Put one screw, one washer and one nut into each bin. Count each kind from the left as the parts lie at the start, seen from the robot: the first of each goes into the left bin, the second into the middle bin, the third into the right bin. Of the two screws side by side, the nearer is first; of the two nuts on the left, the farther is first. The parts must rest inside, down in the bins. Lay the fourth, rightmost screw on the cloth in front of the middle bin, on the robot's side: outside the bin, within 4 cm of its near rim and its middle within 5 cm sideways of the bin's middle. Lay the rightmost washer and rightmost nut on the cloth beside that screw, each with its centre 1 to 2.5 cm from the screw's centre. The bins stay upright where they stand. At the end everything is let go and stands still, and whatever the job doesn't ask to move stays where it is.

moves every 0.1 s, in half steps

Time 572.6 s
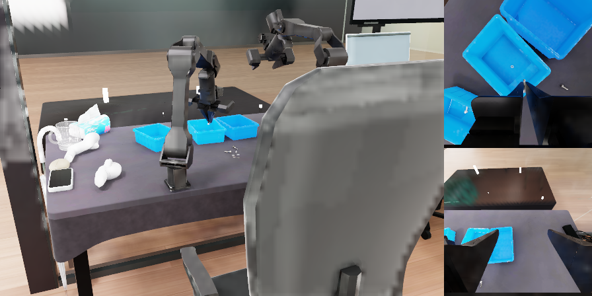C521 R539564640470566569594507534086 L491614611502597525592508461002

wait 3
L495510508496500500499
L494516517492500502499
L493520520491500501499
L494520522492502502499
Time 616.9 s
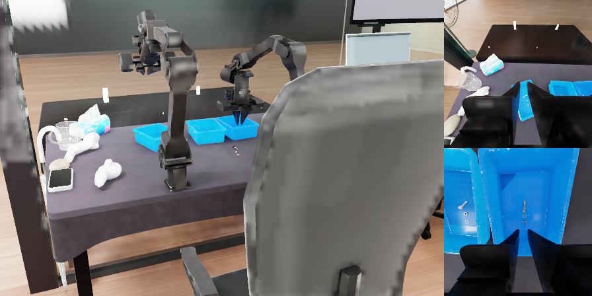C521 R517616627494600503593504536015 L434564600468564570591499542012

R506480478502500503500
R504484484
R506486483502500503500
R507484480504500502500
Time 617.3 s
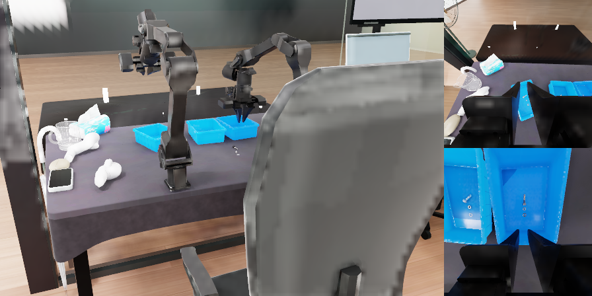C521 R518613624492600505593505536015 L434564600468564570591499542012

R507482477504500502500
R504478479505498504500
R506480478
R507480477502500503500
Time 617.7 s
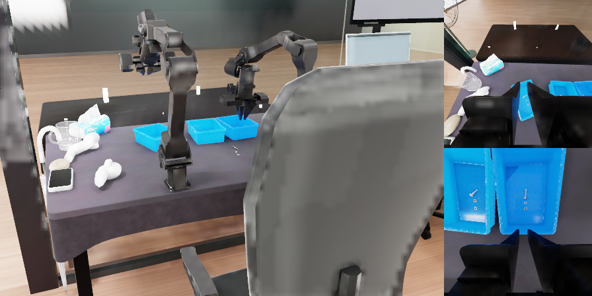C521 R519609619490599507593507537015 L434564600468564570591499542012

R506486483
R504492491
hold
hold
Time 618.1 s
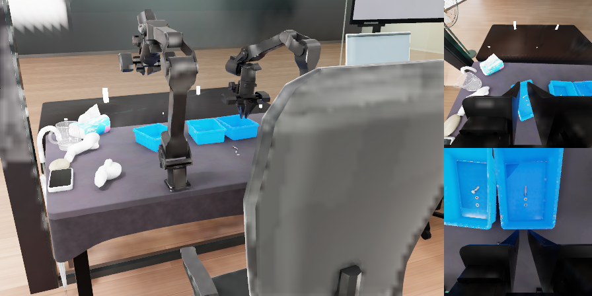C521 R520608618490599507593507537015 L434564600468564570591499542012

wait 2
R489510486500498500500
R468536447495492496500
R453566400488488491500
R455578373487486489500
